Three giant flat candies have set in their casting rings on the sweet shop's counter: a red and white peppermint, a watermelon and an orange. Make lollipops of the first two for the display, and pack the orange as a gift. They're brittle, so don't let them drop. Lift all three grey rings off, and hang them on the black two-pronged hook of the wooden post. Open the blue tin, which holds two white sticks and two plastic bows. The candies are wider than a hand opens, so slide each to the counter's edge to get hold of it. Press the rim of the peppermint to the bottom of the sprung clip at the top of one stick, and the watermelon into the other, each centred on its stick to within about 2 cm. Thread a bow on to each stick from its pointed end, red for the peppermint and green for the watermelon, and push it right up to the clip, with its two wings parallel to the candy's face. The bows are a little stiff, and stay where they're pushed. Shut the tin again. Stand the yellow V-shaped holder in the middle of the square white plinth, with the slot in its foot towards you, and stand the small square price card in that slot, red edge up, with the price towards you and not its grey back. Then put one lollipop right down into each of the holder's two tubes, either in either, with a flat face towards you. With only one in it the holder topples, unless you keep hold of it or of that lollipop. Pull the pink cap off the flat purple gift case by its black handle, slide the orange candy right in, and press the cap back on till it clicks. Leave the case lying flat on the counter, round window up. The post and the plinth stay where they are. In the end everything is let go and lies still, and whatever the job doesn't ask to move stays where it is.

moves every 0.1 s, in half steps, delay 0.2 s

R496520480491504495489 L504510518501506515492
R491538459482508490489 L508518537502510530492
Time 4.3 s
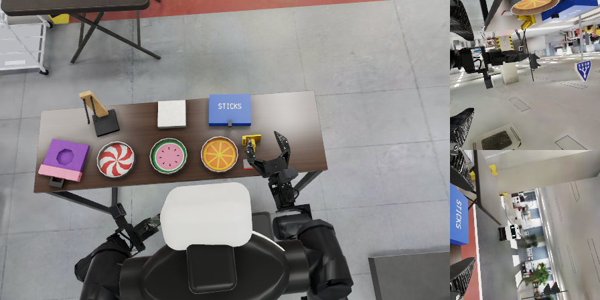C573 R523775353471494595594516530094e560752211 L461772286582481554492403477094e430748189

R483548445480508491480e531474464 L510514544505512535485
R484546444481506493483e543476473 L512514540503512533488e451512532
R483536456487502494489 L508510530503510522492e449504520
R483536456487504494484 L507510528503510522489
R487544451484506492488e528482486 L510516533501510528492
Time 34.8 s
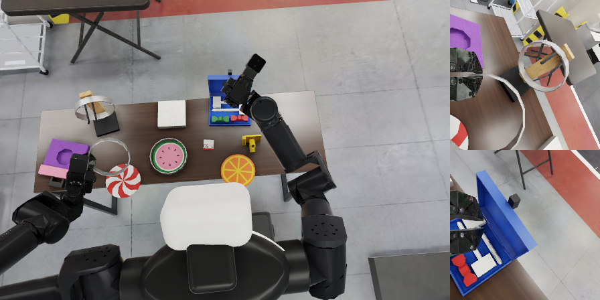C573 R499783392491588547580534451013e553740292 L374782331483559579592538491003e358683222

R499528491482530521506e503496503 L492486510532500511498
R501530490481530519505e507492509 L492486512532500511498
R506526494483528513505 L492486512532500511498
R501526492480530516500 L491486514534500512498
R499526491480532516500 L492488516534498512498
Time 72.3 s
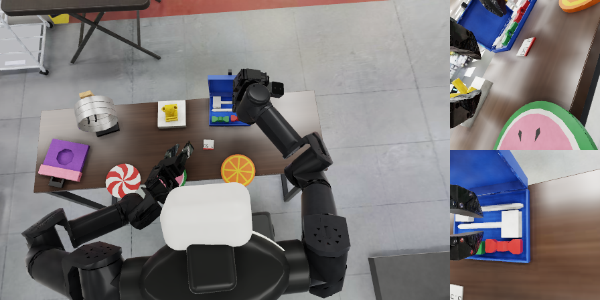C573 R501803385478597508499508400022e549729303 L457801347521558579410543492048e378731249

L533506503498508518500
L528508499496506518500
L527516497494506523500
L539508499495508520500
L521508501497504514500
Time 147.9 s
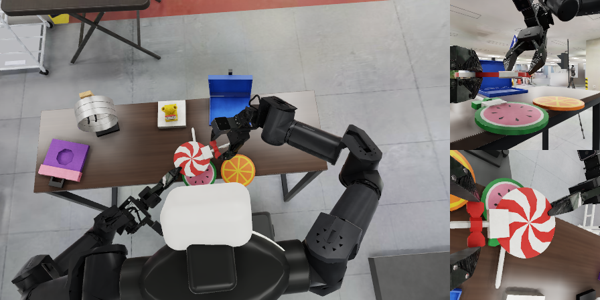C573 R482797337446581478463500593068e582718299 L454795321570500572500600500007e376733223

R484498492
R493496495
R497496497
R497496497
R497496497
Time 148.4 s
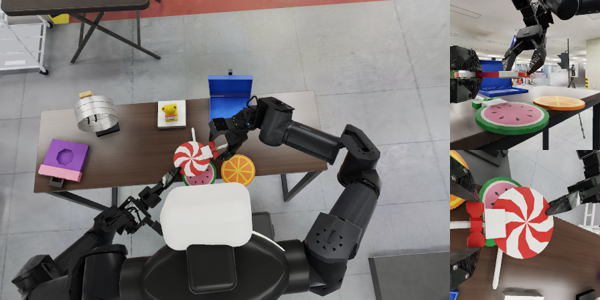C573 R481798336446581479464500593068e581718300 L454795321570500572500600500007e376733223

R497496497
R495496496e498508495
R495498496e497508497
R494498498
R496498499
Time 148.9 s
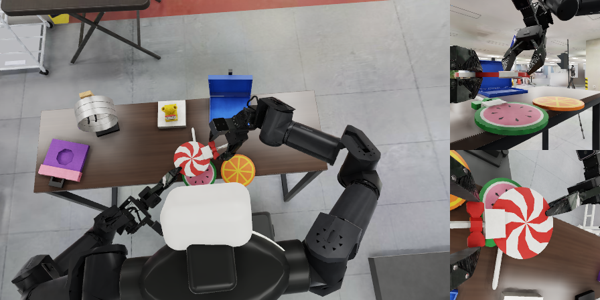C573 R481797336446581478463500593068e581718299 L454794321570500572500600500007e376733223

R496498499
R494498498500498500517
R494498498500498500517
R496498499500500500515
R505502504500502500508
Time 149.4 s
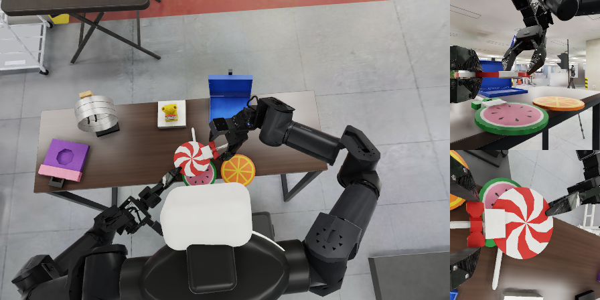C573 R480797336445581478463500593072e581719299 L454794321570500572500600500007e376733223

R505502504
R503502503
R503502503
hold
R510474508500506500500
R518450515500510500500
R517438536502518501500
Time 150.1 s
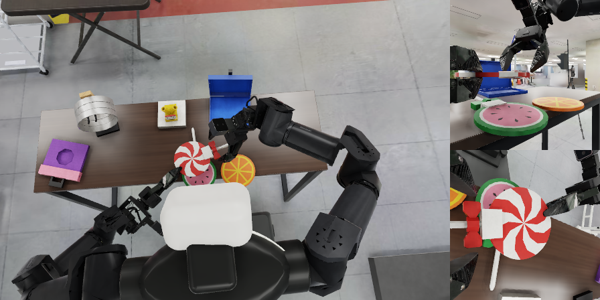C573 R481797336445581478464501593084e581718299 L455794321570500572500600500007e376733223

R513444549502526501500
R510458544502522501500
R509466548501522503500 L490484511488500504494
R511470559501526503500 L482468521475500506494
R513476555502522501500 L481458523480502504494
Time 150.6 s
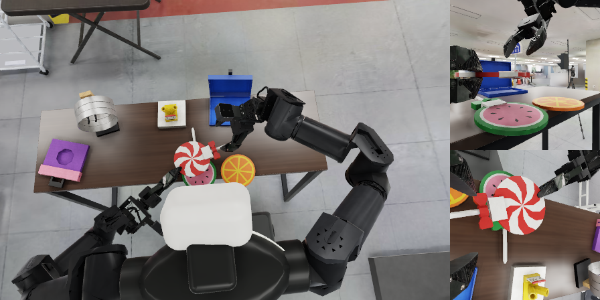C573 R485785345442581489482500598084e586714299 L454795321570502572500600497007e375732223

R512482557502522501500 L487458519480502504494
R509484565499526502500 L483456524475500506494
R508486558499524502500 L485454524480500504494
R509490558502524501500 L486454523480498504494
R509492567501526503500 L485452524475498506494
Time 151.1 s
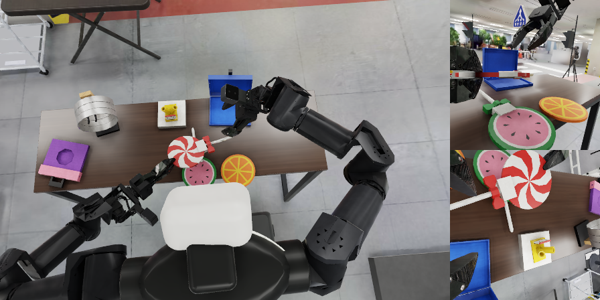C573 R488780359440580501502500600084e585713300 L449787327569521569495597476007e367720225

R508496556499522502500 L485454524481498506494
R510500556499524502500 L485454524482498504494
R509502565499526502500 L486454523475496506494
R508502558499522502500 L485452526481496506494
R509502554499522502500e468516508 L485448526479496505494
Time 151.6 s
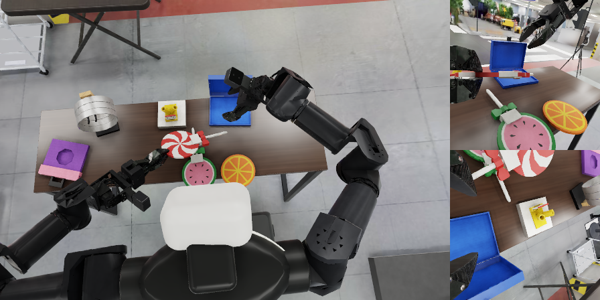C573 R491779376442580516526499597084e580715302 L444777333565540564491588454007e362708228

R509502560500526500500e463516508 L479446531470494508494
R503504535499516502500 L487452525483496505494
R501502528499512502500 L488452528485496506494
R508504539499518502500 L478456528471492509494
R502502526499514502500 L490450530486496504494
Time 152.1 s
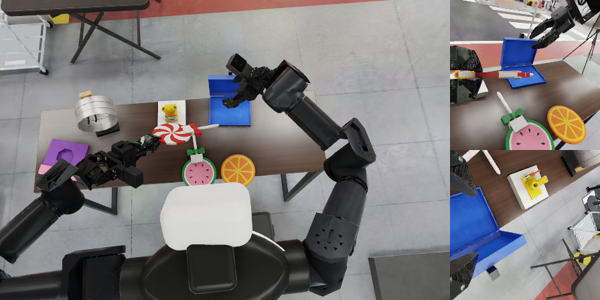C573 R493780389445579527543499590084e574717304 L439767339559558556489575435007e360701231

R500500523499512502500 L491452531486496504494
R503504528499516502500 L476458532473490510494
R502502520500512500500 L486456533487492506494
R500500513498510499500 L486456533485492506494
R499500516499512502500 L472462537473490510494
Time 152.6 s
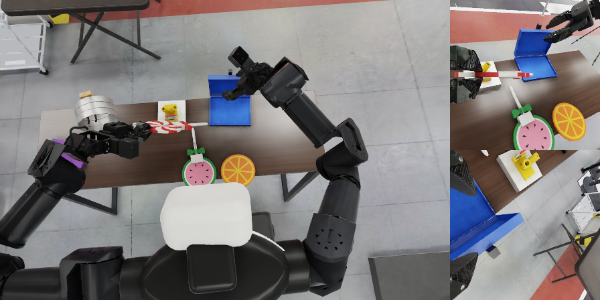C573 R495781397449579534555499583084e569718305 L434757346550573546489559420007e362707239

R498498512499508502500 L486462535487494506494
R499502508499508502500 L483466536487492506494
R500500513499510502500 L469474540473488512494
R497500508499506502500 L483472536487492508494
R499500510500508500500 L482474538487492508494
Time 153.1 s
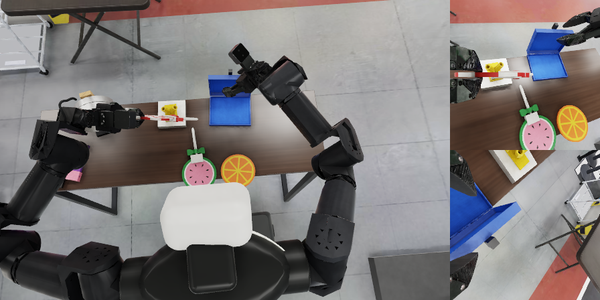C573 R496781401452579539563499578084e566719306 L427751353541585534492541409007e367712253

R500500513500510500500 L466482543474486514494
R495500507499506502500 L481480538486490510494
L479482537488492511494
R496502499 L465490541478488514494
R496500499 L479488537486490510494
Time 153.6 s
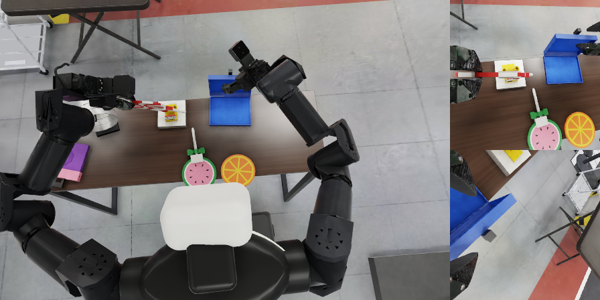C573 R497780403455579542567499574084e564720306 L422745362531592525497528404007e374709269

R496500499 L481490531489490509494e520452541
L476494528483490511494e521444543
L476488528485492512494
L486490523490494509494
L487494519491492507494
